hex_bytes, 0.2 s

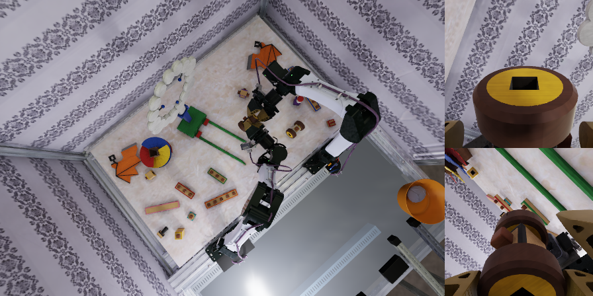R 123 797 219, -66 49 -57, 70 68 -22, 51. L 104 815 198, -68 -6 73, -31 -88 -37, 76. Camera 950, -1 99 11, 100 1 0

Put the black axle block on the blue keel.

800800800800800800E3A7FC83880D7EC7F97D769D
